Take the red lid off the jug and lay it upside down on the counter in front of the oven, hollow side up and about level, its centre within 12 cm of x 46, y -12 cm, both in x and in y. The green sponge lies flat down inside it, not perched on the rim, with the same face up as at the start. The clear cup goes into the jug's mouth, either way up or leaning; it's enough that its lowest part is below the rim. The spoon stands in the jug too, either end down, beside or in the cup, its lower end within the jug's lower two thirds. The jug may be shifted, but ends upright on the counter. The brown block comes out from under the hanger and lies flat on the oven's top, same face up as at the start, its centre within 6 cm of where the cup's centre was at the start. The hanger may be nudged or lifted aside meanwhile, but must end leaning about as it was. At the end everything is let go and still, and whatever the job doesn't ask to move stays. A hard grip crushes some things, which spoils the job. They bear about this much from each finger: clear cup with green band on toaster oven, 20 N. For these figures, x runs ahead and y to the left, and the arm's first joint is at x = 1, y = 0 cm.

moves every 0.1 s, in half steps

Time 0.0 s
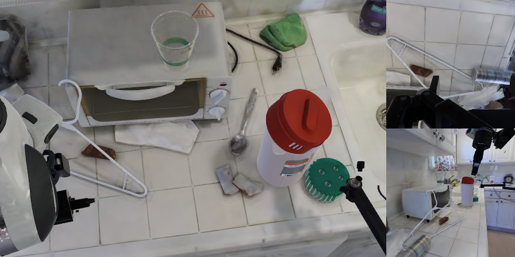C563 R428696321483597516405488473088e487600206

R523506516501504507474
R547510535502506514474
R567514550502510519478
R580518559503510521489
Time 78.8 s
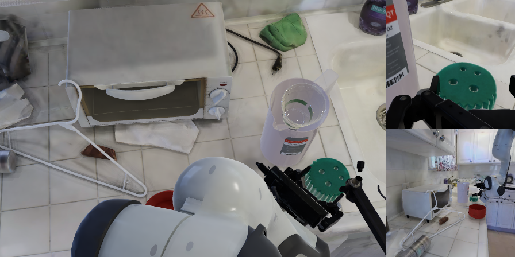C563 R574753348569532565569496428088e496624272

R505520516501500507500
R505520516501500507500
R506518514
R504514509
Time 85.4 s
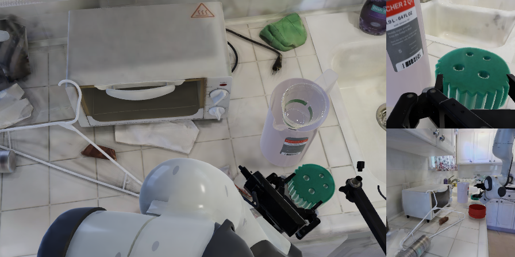C563 R562754342571536561564503423079e488622270

R423448439495508502490
R420450450496508500490
R406450455496508498490
R417456465
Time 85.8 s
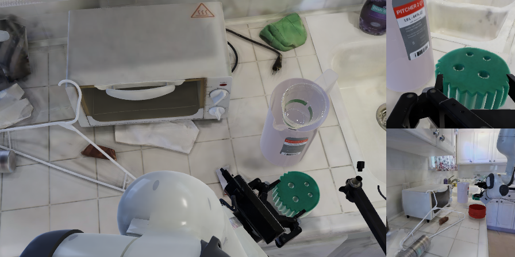C563 R552750337573537557560503420079e485616263

R413456472497504496490
R412456478496504495490
R405454483496506495490
R420458486496502495490
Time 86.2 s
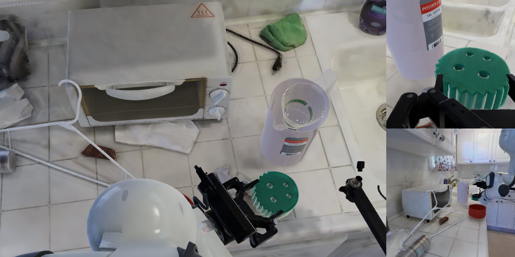C563 R540748336576537554557502418079e481614259

R419458483496502495490
R419458479496502495490
R409454476496502495490
R423458479495500497490
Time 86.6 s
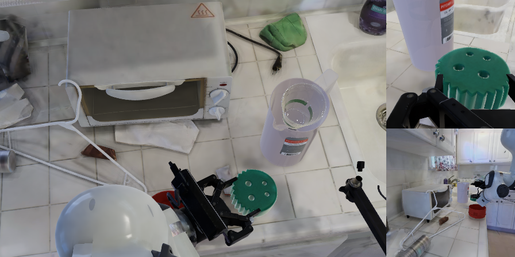C563 R528746336577536552556502417079e478612256

R421454475495500497490
R421452469495500497490
R414450465495500497490
R429454468495498497490
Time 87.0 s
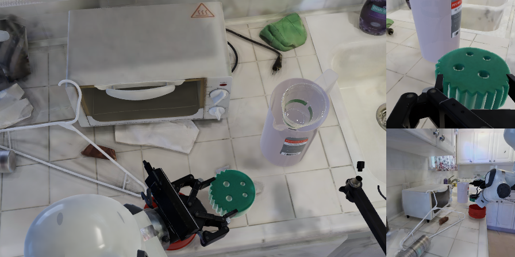C563 R516743335578536551554501416079e475610253

R427452467495498497490
R427452463495498497490
R417448460
R433452464496498495490
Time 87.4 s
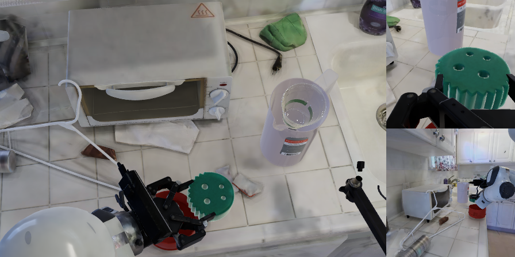C563 R504740332578536551554501416079e472609249

R430456462496496495490
R428460461495498497490
R420462459
R434464466
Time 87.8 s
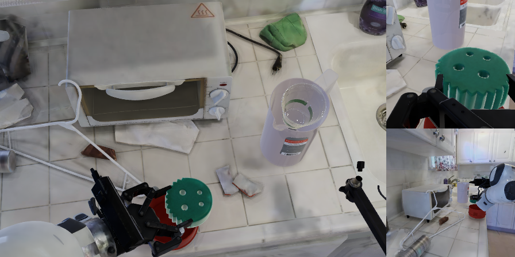C563 R493738327578536550554501416078e470608246

R446488475
R458510481
R468526484
R478520491
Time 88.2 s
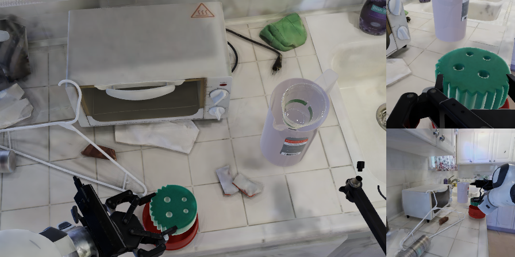C563 R487741324578537551555500416078e467609246

R488524496
R496524500
R499522502
R498520504
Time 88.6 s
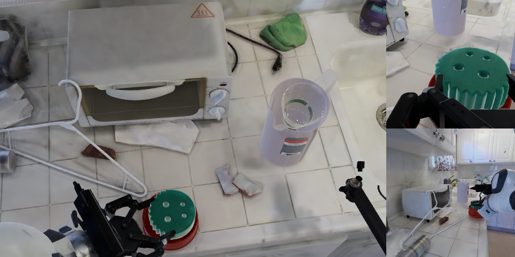C563 R486746324578537550554499416078e464612250

R498512504
R497508505
R499506506
R498506508
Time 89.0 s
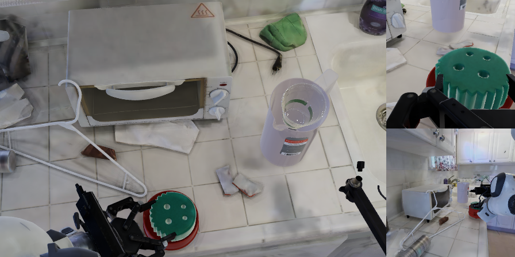C563 R486749324579537549553498415078e462614252

R500506509
R500504509
R500498509
R500494509
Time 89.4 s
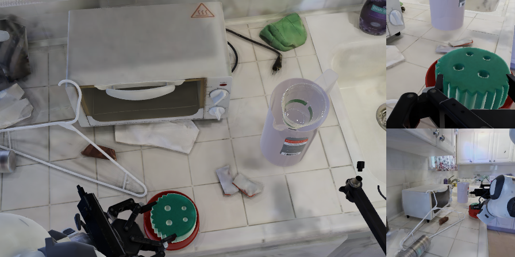C563 R487751323579536549553498415078e460615254

R500490509503494499490
R500488509502494501490
R500488509500494500490
R502488505
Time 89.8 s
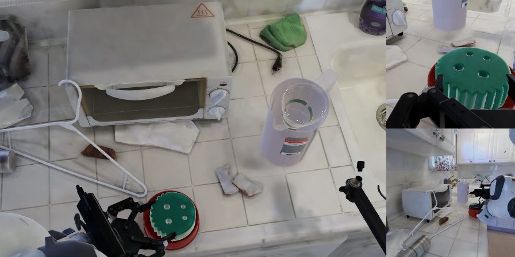C563 R486751325579536550554499416078e460616254

R501488503
R500490500
R499490497
R500492496
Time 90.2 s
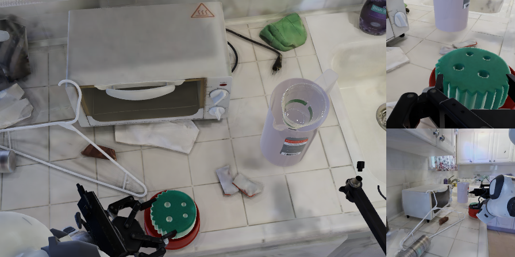C563 R486750325578536551555499416078e461615254

R500494496
R500496496
hold
hold
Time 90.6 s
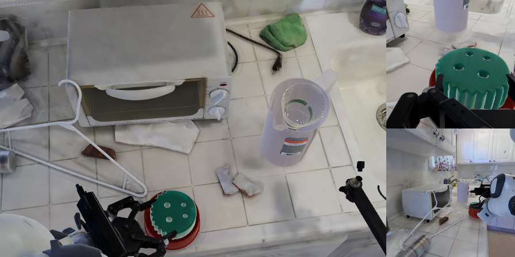C563 R486749325578536551555499417078e462614253

hold
hold
hold
R500502500500500500514
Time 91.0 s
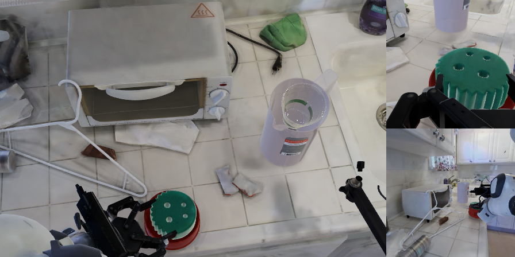C563 R486749325578536551555498417078e462614253

R500502500500500500510
R500502500500500500510
hold
hold
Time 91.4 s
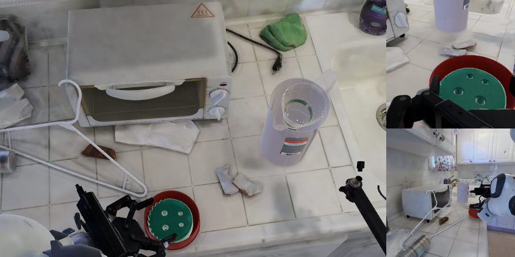C563 R486749325578536551555498417088e462614253

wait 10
R479476501
R458450503499502502500
R433452517498502504487
R416456529497504505487
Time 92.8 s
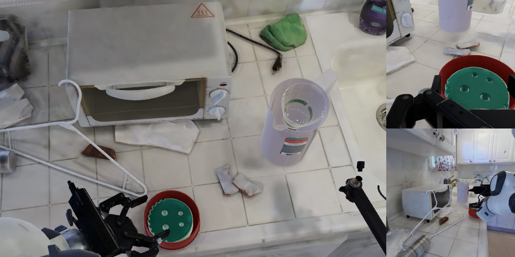C563 R481746326577538552556499417080e462613251

R409470539495506506491
R434482529496506503500
R436502533496506503500
R438520538495508502500
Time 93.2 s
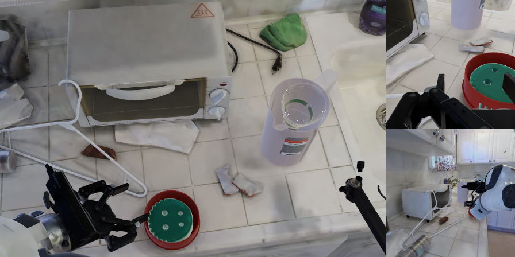C563 R471743332576541551556500417075e461613251

R427534546494508504500
R438532538495508502500
R434538541494508504500
R431540543494508504500
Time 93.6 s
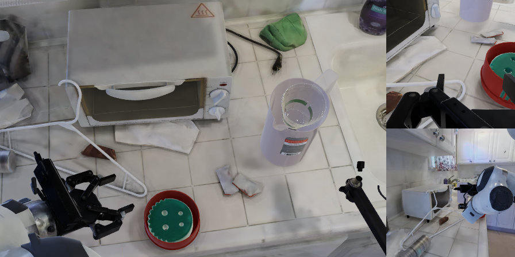C563 R463746338575544549555499416075e458617255

R421540550493508505500
R435534539494506504500
R429530538493506505500
R423528537493506505500
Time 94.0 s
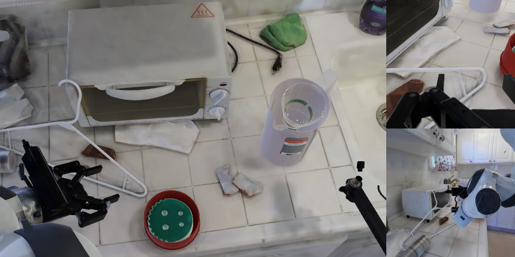C563 R454750344574547548554499416075e454622259

R411526542494506508500
R427522533495504506500
R426524534495504506500
R426526536493506505500
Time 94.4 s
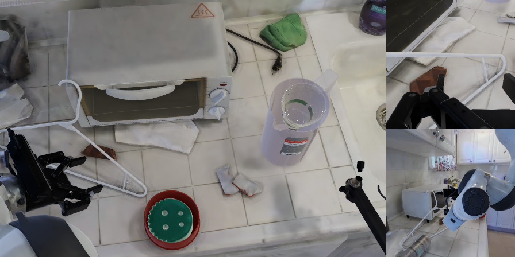C563 R444752350572551547555500416075e451627263

R419526540492506507500
R429524534493506505500
R456530534494506504500
R482534531495506502500
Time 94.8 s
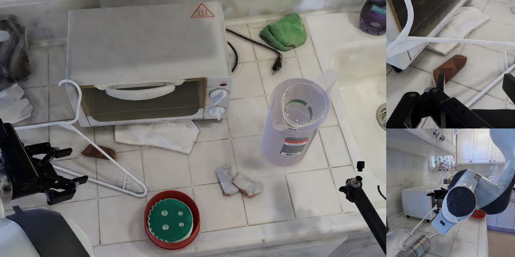C563 R436754356570554546555500416075e449632266

R496536529496506500500
R502536528496506500500
R501532525
R498528521
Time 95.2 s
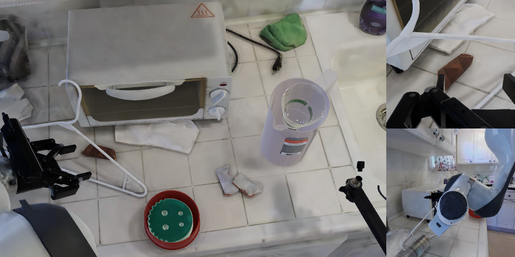C563 R437757359571554544553499415075e448635269

R496524521
R495522520
R496522521498500504500
R495522520
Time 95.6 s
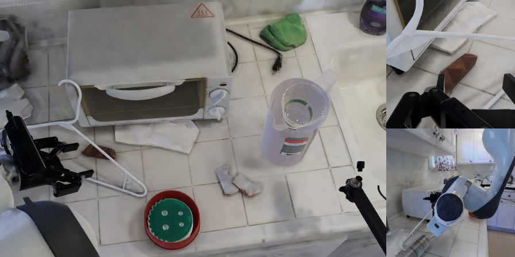C563 R438759361571555544553499415075e448637270

R494518517
R494514512
R490510511
R491510509
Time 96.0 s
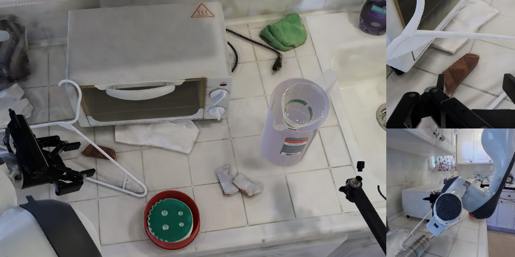C563 R438760362571555543553499415075e448638271

R489510508
R490510506
R493508505
R495506504
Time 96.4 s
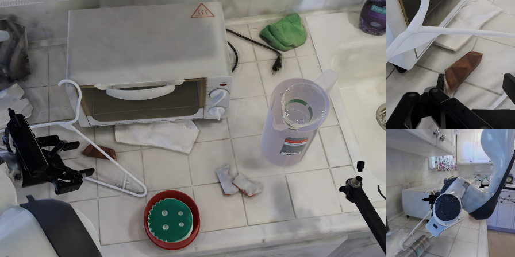C563 R437761363571556544553499415075e448639271

R496502503
hold
R497498496
R498498495
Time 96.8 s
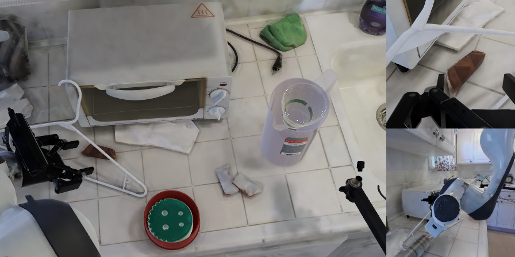C563 R437761364571556544553499416075e448639271

R500498496
R503500495
R503500495
R503500495
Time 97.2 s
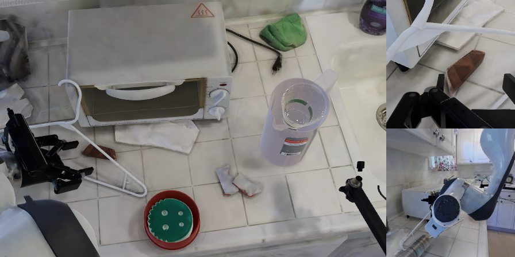C563 R437762363571556544553499415075e447639271

R502498496
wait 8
R512506508
R520512517
R528520523
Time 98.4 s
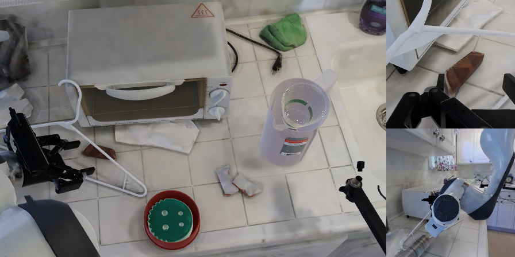C563 R438761364571555543552499415075e447639271

R530526529498498499500
R524530528
R517530529
R511528530501494503500
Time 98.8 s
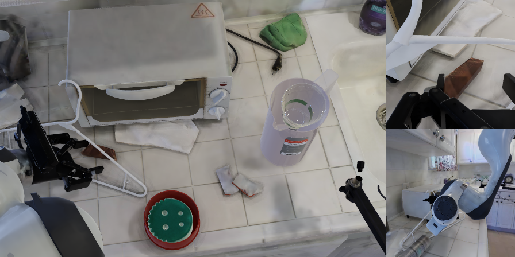C563 R443763365572555542551498414075e448640273

R506526532501494503500
R504522531502494501500
R505524530502494501500
R505526530502494501500
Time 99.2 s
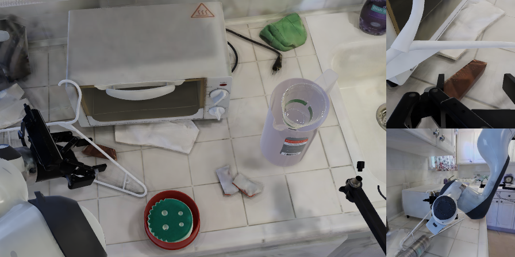C563 R444764367572555542552498414075e449641273

R507528530502494501500
R504528527501494503500
R504528522501494503500
R502526519
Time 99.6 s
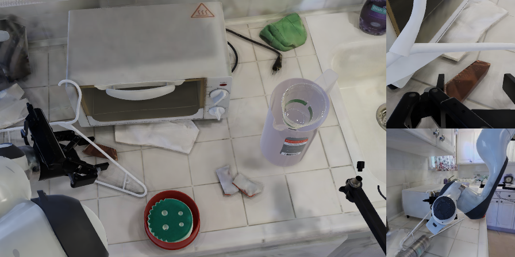C563 R445765368572556542552498414076e449642274

R499520520
R497516519
R495514520
R496512516
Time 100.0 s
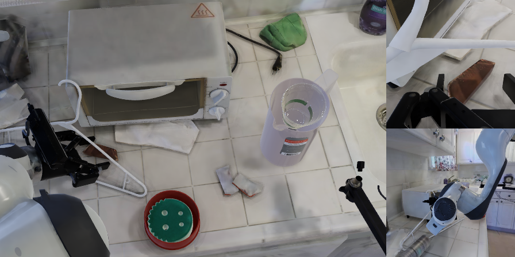C563 R445767369571556543554498416076e449643275

R499510511
R497506505
R497502501
R496500498
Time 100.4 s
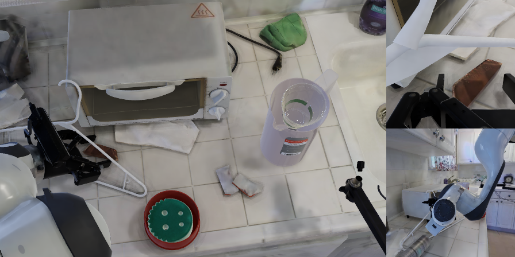C563 R445768371570556544554498416076e449644276

R496498495
R497498496
hold
R504498497
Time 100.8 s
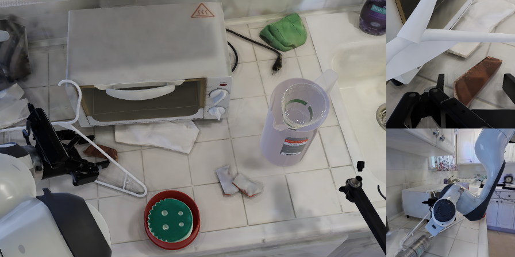C563 R444768371570556544554499416076e449644276

R505498498
R504498497
R504498497
R502498496
R502498496
R502498496
R502498496
R502498496
hold
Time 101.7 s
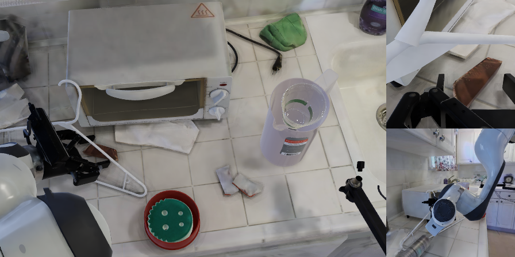C563 R444768371570556544554499416076e449644276

hold
R501498498498500499460
R501498498500500500460
R501498498500500500460
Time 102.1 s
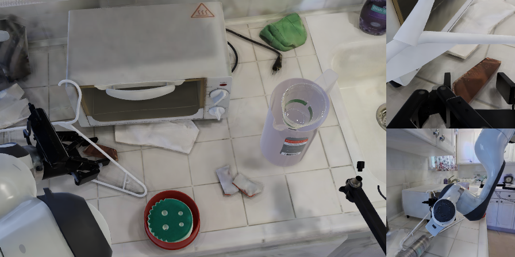C563 R445768371570556544554499416057e449644276

R500498500500500500460
R500498500500500500460
R500498500500500500465
R500498500500500500475
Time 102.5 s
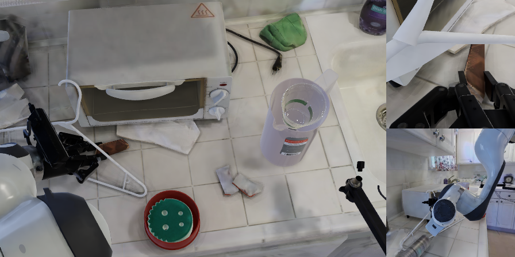C563 R445768370570556544554499416028e449644276

R500498500500500500478
R500498500500500500478
R500498500500500500478
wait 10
R491486491
R484474483
R464462464
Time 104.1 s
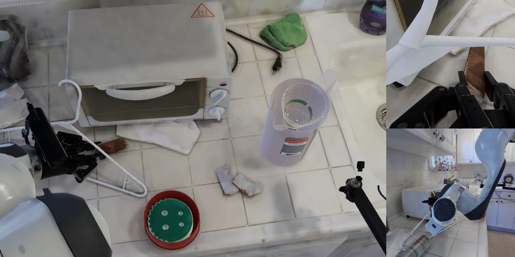C563 R444766370570556545554499416028e449643275

R449456445
R448460440
R444468429
R444474425
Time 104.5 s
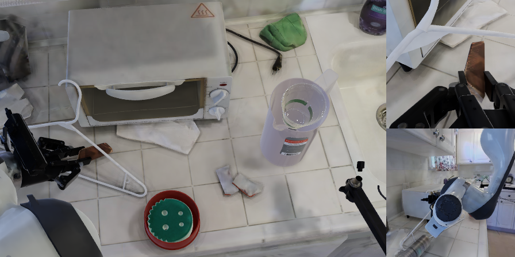C563 R435760363570555546556499417028e448638271

R441478421496506503490
R456484437496506503490
R453470438495508504490
R451456437493512505490
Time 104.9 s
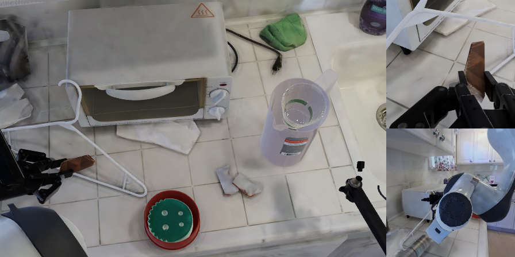C563 R427756354570556544554499416028e446635267

R490424463494514499490
R527396491493514492490
R563380521494512486490
R586380535493512483490
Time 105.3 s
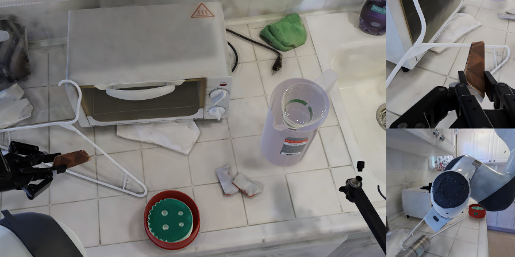C563 R429741353575552541549497413028e448630263

R595384542493510483490
R599390544491510482490
R597396547493508483490
R594398552493506483490
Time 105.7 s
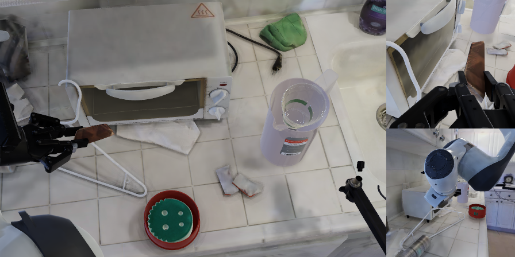C563 R444724360582545535543491410028e454624261

R595402564496504487490
R594406575495502488490
R584424578496500494490
R572442579
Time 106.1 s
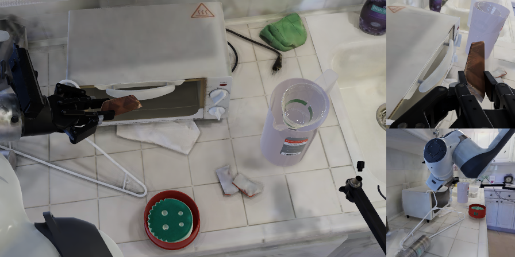C563 R459710369585541533540489409028e459620261

R560456580497496501490
R536476566496494503490
R533488573496492507490
R533496580497490510490
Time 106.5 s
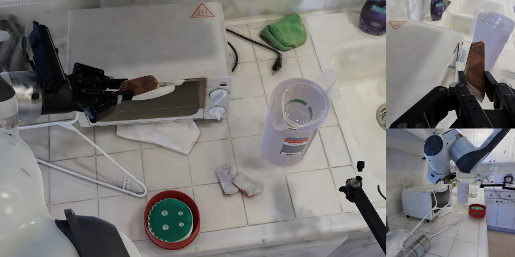C563 R468705376585541533541489409028e463620262

R541496592499488515490
R533498580498490513490
R536506583498488513490
R534514587499488515490
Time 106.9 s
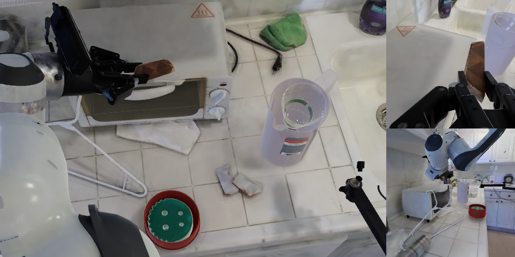C563 R474704386581547536544493411028e467620263

R536522597500486518490
R528520582500488513490e506526532
R527530579499490511490e502532537
R517540572498492508490
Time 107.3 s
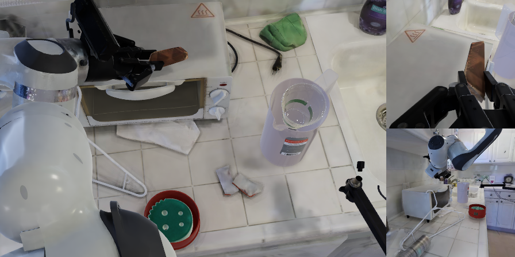C563 R481706394576552540548497412028e470620266

R510544568497492510490
R504540558498494508490
R503540551496494507490
R501538546497496505490
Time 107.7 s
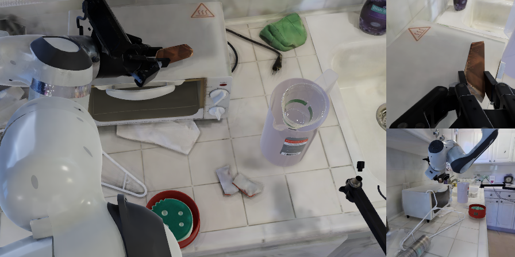C563 R483710399574553541550498413028e470623268

R500536540497496505490
R500534540497496505490
R497528537497496505490
R498528535498496504490
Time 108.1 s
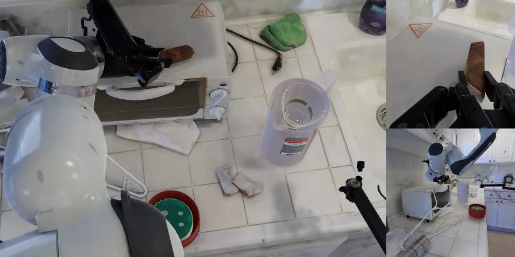C563 R484713400573554541550498414028e470625270

R497528532
R498530530
R496530529
R496524529
